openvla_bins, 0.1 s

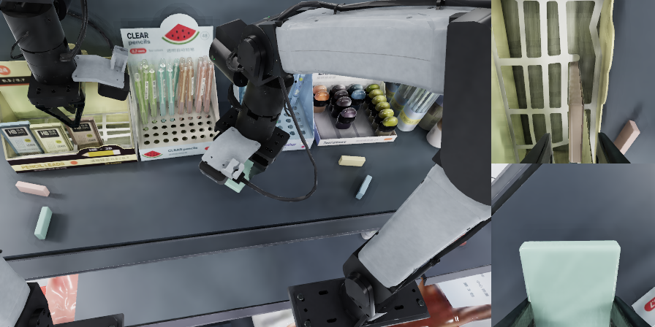R -8 3 588, -23 62 75, -84 -51 17, 47. L -284 -83 572, -11 57 81, 21 81 -54, 29. Camera 554, 9 -57 -82

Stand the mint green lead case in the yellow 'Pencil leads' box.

124 125 126 116 124 145 94 136 129 123 131 122 100 79
